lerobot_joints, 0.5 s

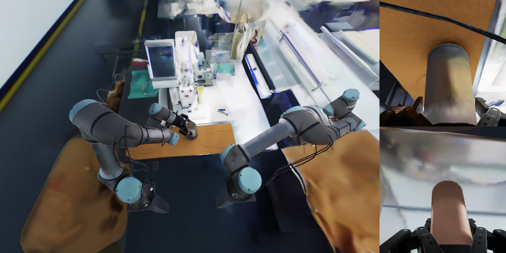R joints 22 -19 34 -139 -99 13, 460 -1207 45, 6 -57 -82, 99 11 0, 62. L joints 52 -72 130 -176 -127 -311, 400 -39 104, -7 -71 -70, 100 -10 0, 87. Camera -171 -9 1056, 52 -1 -85, -7 -100 -3
{"right_j1.pos": 21.7, "right_j2.pos": -19.1, "right_j3.pos": 34.2, "right_j4.pos": -138.9, "right_j5.pos": -99.1, "right_j6.pos": 12.8, "right_grip.pos": 71, "left_j1.pos": 52.2, "left_j2.pos": -71.7, "left_j3.pos": 130.1, "left_j4.pos": -176.3, "left_j5.pos": -127.2, "left_j6.pos": -311.4, "left_grip.pos": 100}

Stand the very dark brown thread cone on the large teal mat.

{"right_j1.pos": 21.8, "right_j2.pos": -20.7, "right_j3.pos": 36.7, "right_j4.pos": -139.8, "right_j5.pos": -99.1, "right_j6.pos": 13.2, "right_grip.pos": 100, "left_j1.pos": 51.7, "left_j2.pos": -71.1, "left_j3.pos": 130.1, "left_j4.pos": -177.1, "left_j5.pos": -126.7, "left_j6.pos": -311.8, "left_grip.pos": 44}
